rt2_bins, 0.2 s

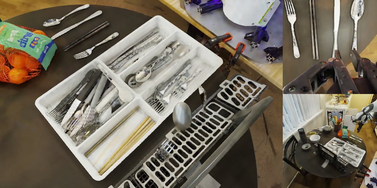R 458 -393 166, 3 -1 -100, -1 -100 1, 24. Camera 668 192 536, -31 -34 -89, -75 66 0

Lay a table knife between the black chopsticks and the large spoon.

0 128 128 128 128 128 128 185
